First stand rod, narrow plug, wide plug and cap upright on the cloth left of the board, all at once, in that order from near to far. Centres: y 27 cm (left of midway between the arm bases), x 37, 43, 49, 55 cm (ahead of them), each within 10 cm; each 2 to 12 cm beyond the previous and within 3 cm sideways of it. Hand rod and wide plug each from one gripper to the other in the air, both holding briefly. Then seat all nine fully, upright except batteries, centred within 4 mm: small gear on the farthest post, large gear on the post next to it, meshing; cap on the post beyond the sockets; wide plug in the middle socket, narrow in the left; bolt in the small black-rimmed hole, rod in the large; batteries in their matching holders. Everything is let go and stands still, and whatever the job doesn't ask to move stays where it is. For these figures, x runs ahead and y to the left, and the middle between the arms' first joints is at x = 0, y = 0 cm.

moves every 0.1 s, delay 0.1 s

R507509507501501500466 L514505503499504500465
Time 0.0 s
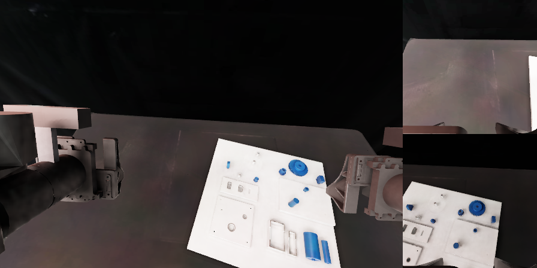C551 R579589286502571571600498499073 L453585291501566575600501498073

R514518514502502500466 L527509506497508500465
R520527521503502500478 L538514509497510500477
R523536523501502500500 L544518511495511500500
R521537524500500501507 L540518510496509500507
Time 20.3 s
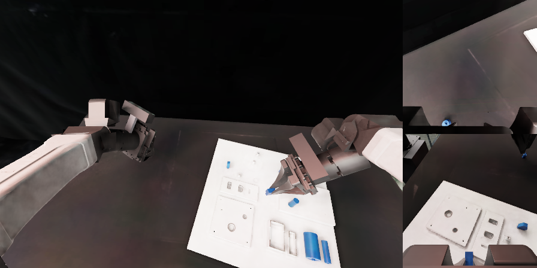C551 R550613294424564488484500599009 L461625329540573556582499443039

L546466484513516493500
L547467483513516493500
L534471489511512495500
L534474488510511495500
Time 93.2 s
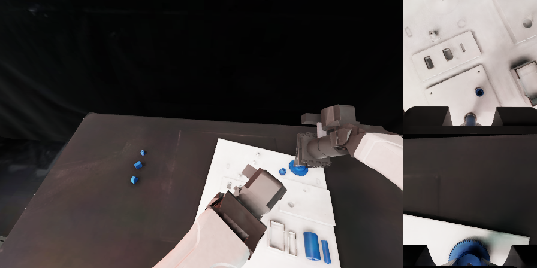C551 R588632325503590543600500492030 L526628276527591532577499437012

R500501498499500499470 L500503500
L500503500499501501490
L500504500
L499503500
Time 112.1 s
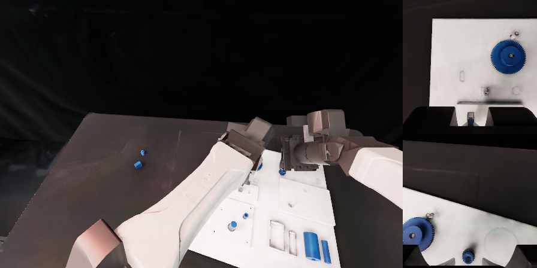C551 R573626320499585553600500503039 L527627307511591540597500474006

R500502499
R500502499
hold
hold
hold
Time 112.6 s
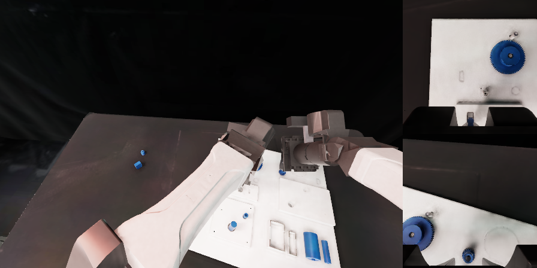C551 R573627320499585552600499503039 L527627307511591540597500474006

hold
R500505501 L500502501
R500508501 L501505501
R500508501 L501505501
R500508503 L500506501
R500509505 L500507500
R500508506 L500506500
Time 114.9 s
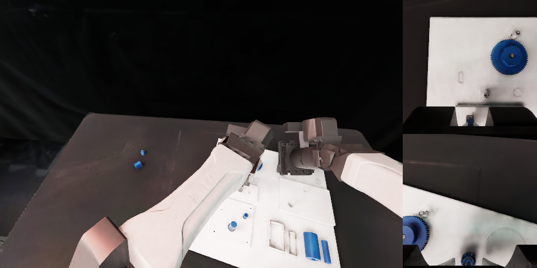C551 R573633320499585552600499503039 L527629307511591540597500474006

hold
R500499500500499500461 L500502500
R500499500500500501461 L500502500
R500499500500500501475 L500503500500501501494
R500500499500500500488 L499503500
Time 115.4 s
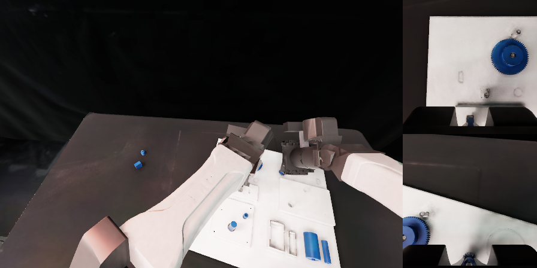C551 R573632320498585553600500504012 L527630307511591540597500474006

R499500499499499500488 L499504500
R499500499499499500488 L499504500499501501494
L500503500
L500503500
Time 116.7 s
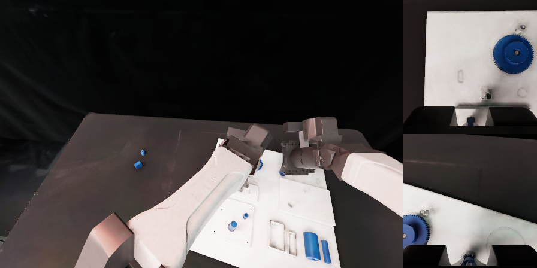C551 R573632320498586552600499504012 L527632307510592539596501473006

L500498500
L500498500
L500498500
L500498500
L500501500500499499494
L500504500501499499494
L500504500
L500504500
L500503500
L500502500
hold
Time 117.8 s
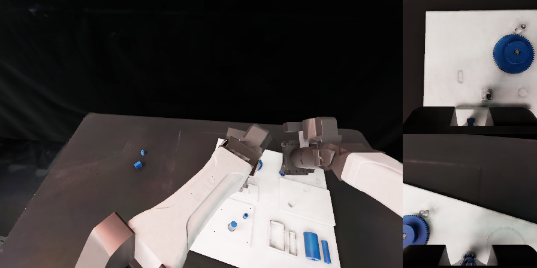C551 R573633320498586552600499504012 L527633307510592539596501473006

hold
hold
hold
hold
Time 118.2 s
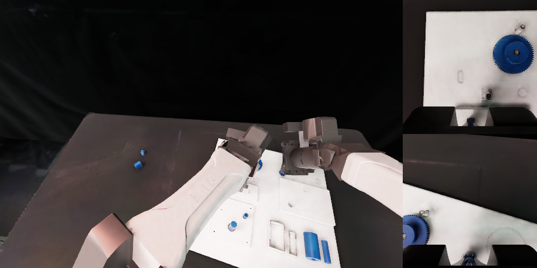C551 R573633320498586552600499504012 L527633307511591540596500473006

R500485501 L500497500500500500522
R500471500 L501492501501500500522
R489461509500498500490 L501477502503500497520
R477458515499495500490 L502463503506500495500
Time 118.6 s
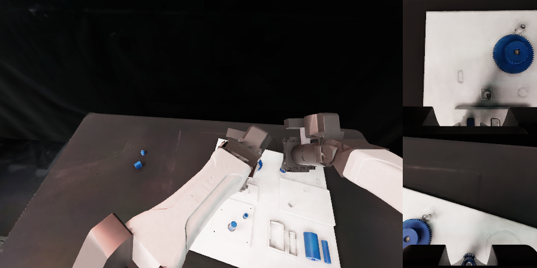C551 R573628322498585553600499504012 L527633307511591540596500473029

R468467518498493500490 L495455504506503496500
R462486515494493500490 L488448506505506497500
R464502508490494500490 L482447506504508498500
R477512498488496499490 L483458505502507499500
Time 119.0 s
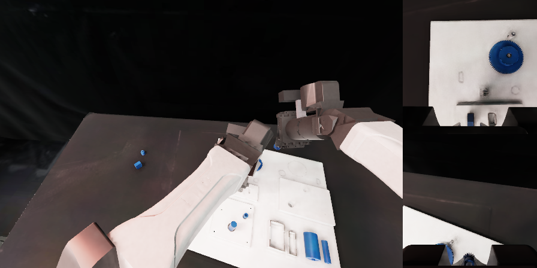C551 R563613334494580560599499511012 L526626307514590542596499471028

R484516495489497499490 L473466507502508500512
R487516494491498499490 L464471508502510501512
R484515501494497500490 L457473508501513501507
R486512499495498500490 L466477506501510501500
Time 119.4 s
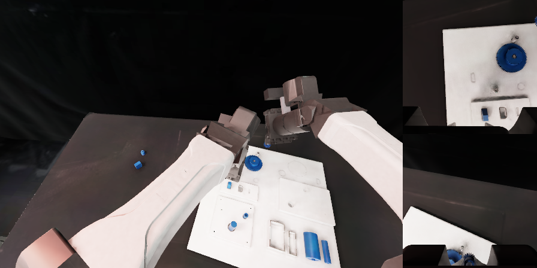C551 R558616337492583555599499515012 L518621309516590541594499465041

R490516495495498500490 L466480506502511501500
R495519492495499500490 L465485504501512501500
R498523492496500500490 L460486503501513501500
R499523492496500500490 L472484505502510500500
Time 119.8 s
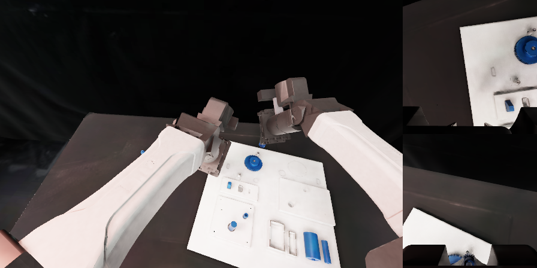C551 R555619339492584554599499517012 L507619311518591538591499459040

R499518492496500500490 L468483508503509500500
R498509496 L466483509503510500500
R498506498 L461485508502512500500
R498506497 L471485506503510500500
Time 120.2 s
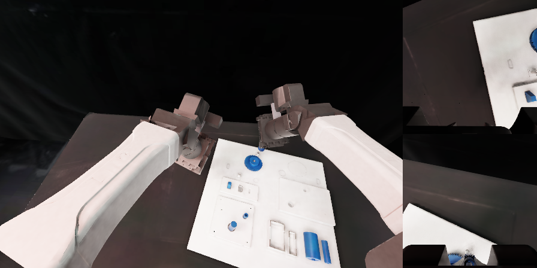C551 R555623337492585552599499517012 L496620314520591536588499453040

R498506496 L467486506502510500500
R498506496 L466488505502511501500
R498506496 L461488506502512501500
R498504497 L471488503502510501500
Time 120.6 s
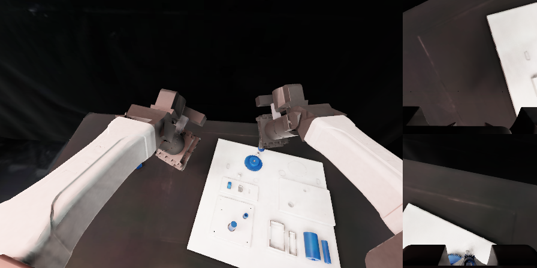C551 R555623337492585552599499517012 L485620316523591535585499447040

R498503498 L467490504501509501500
R498502498 L466492504501511500500
R498502498 L461494506501512500500
L471493505501510500500
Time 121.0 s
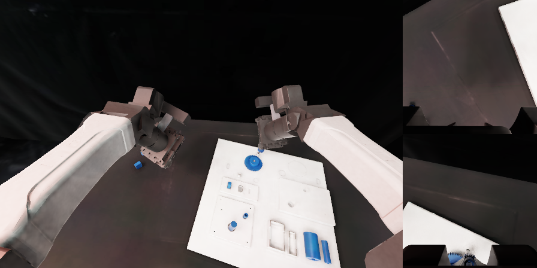C551 R555624337492586551599499517012 L474620318525591533582499442040

L468496507501510501500
L468498509501512500500
L465501511501514500500
L473502508500512500500
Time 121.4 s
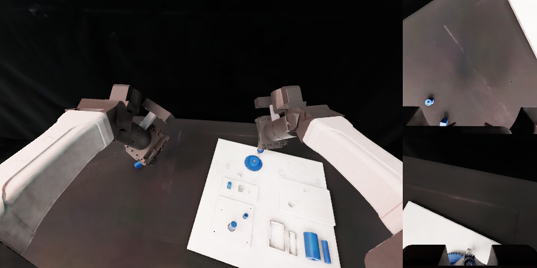C551 R555624337492586551599500517012 L463620320527591533577500437040

L474505506500510501500
L480505504500510500500
L483505505500510500500
L485505506500509500500
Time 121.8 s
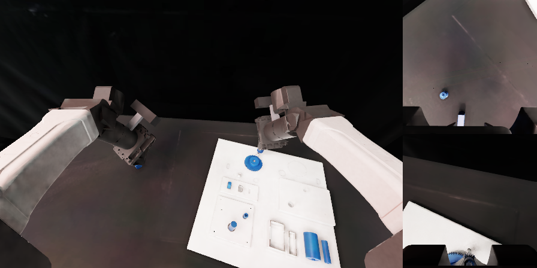C551 R555624337492586551599500517012 L454623321529591530573500432040

L489505506501507500500
L493505504501505500500
L497506503501504500500
L499508503
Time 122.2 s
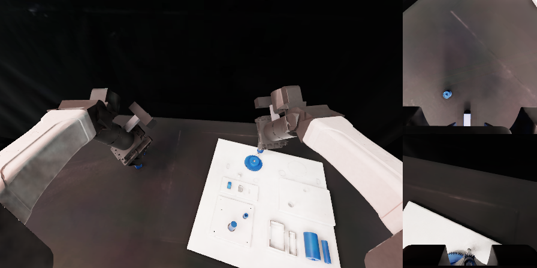C551 R555624337492586551599500517012 L451625322531591529569500428040

L499510503
L499511503
L498509504
L498507503
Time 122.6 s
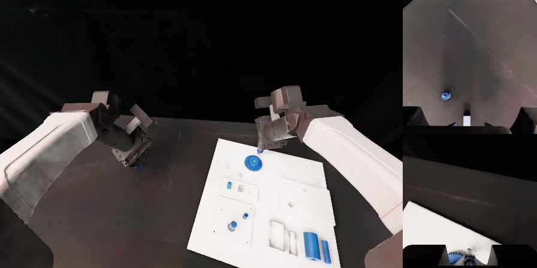C551 R555624337492586551599500517012 L452627322531591529569500427040

L498504503
L499503503
L499503502
L498503502
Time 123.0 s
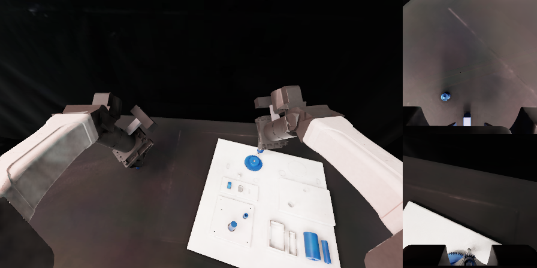C551 R555624337492586551599500517012 L452628322531591529569500427040

L499502502
L498502502
L498499502
L498497502
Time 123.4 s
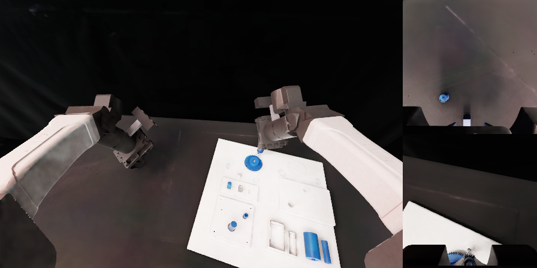C551 R555624337492586551599500517012 L451630322531591528567499426040

L499495502
L500495502
L501496502
L500497501
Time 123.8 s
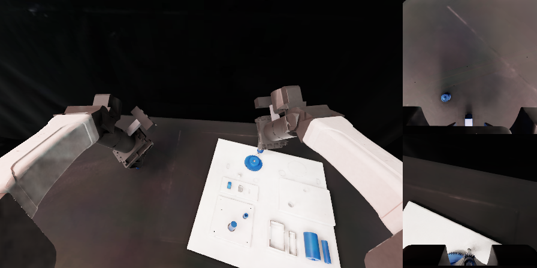C551 R555624337492586551599500517012 L451629323531591528567500426040

hold
hold
L501500498
L501500498
hold
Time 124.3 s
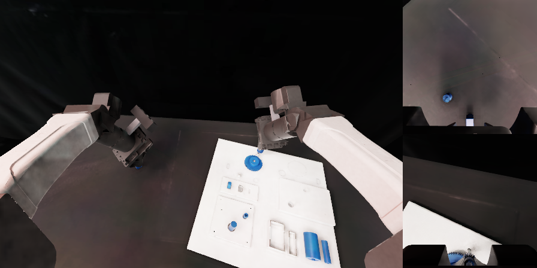C551 R555624337492586551599500517012 L451629323531590529567500426040

hold
R500503501 L499504499499492500500
R500506502500501501490 L498509500500484500500
R499508502 L498512500500485500500
R499508502 L497512500500489501500
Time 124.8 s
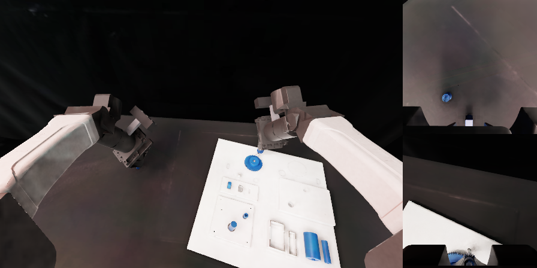C551 R555625336492586550599500517012 L451631322531591529572498430040

R500507503500501500490 L497504504503493502500
R500506504 L497502507504495502500
R500505504 L497503504503496502500
R500504504500501500490 L497502502502497502500
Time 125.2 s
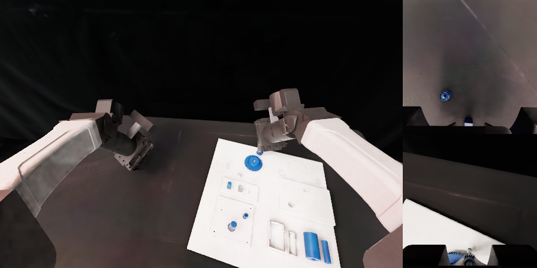C551 R555627336492587549599500516012 L451634322529591530576497435040

R500502504 L497502502502498502500
R500503504 L497501501502498502500
R500501504 L497501500501498502500
R500501504 L497501500
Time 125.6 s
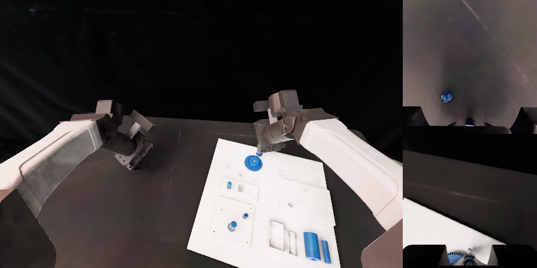C551 R555628336492587548599500516012 L451634323529590531576498435040

R500503504 L497500500
R500505504500500500490 L497500500
R500506504 L497500500
R500508504 L498499500
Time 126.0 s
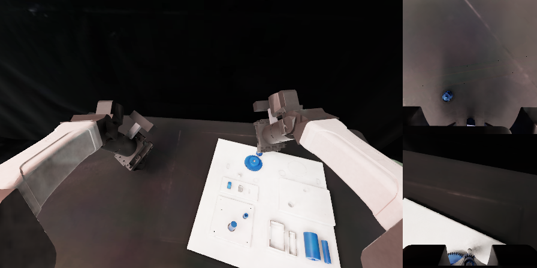C551 R555628336492587548599500516012 L450635323528591531577499436040

R500507504 L499497501
R500508503 L500496501
R500508503 L500496501
R500508503 L500496500
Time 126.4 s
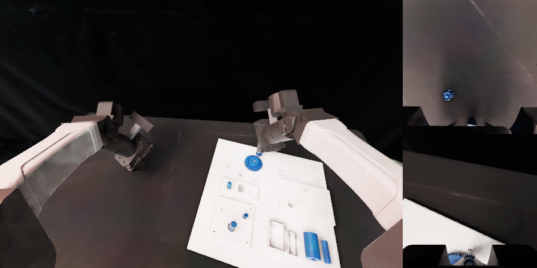C551 R555628336492587549599500516012 L450635323527591532577499437040

R500508503 L500496500
R500508503 L500496500
R500507502 L500496500
R500507501 L501498500
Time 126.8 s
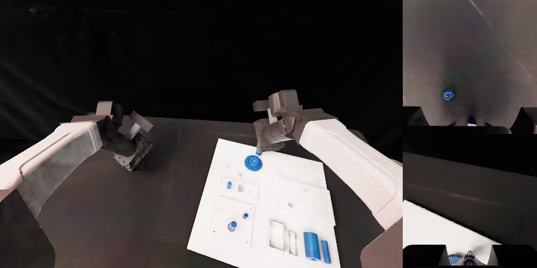C551 R554629337492587549599500516012 L450635323526591532577500437040

R501501499
R501493499
R501490499
R501490499
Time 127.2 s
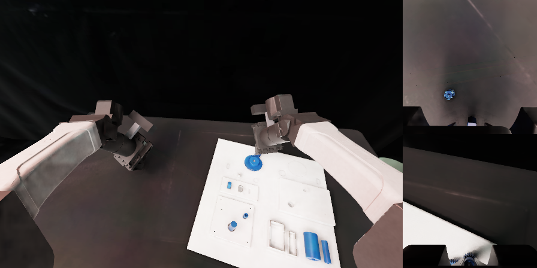C551 R554633337492588548599500516012 L450634323526591533577500437040

R500490499
R500490499 L500501500500500500460
R500490499 L500501500500500500460
R500490499 L500501500500500500474
R500491499 L500500500500500500492
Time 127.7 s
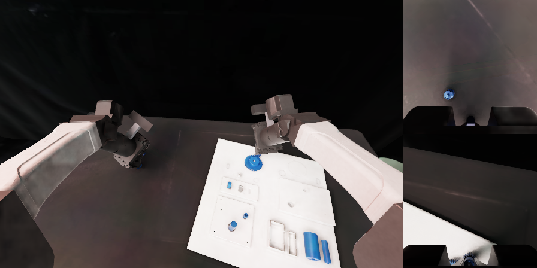C551 R554633337492588548599500516012 L450634323526591532577500437009

R500491499 L500500500500500500492
R500492499 L500500500500500500492
R500495499
R501498499
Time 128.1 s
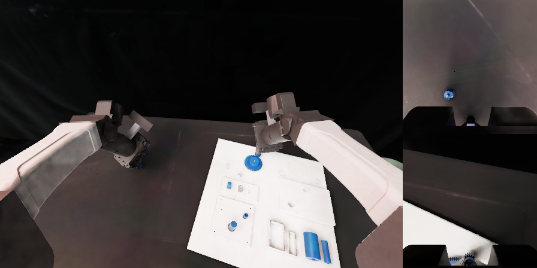C551 R554630337492587548599500516012 L450634323526591532577500437009

hold
R500503499
R500503499
R500503499
R500503499
R500503499
R500503499
R501503499
R500503499
R500503499
R500503499
R500504501500500500520 L500486500
R500505502500500500520 L500472500
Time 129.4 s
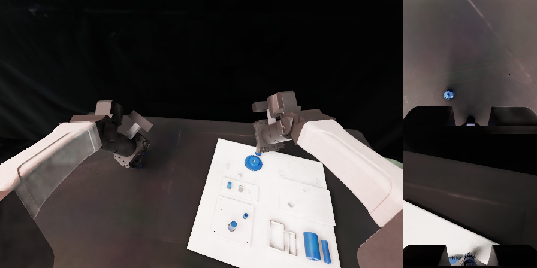C551 R554630337492587549599500516012 L450634323526591532577500437009

R500490503503500501519 L514462496500496499492
R499473506508500501500 L528455495501493499492
R502465498507503501500 L540462490501491499492
R504459490505505501500 L547471488500491500492
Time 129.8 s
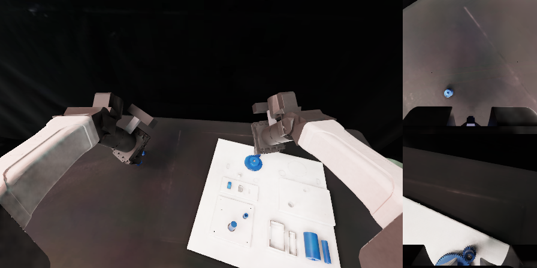C551 R555629335492588548599500516032 L454626322526590534580500439009

R507460484503508501500 L545481488499491500492
R510472475500509500516 L540489486497490500492
R513485466498509500516 L536494486497490500492
R515493461496510499509 L536494486497490500492
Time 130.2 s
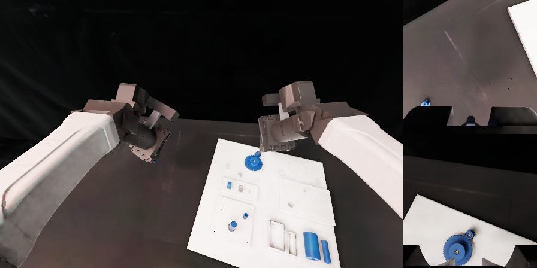C551 R556616328493587549599502512044 L470618319525590537582500443009

R512496475498508499500 L525495490498491501492
R513495480500508499500 L526493491499492500492
R515495478502508499500 L528492491499492501492
R517496470501509499500 L534490490500492501492
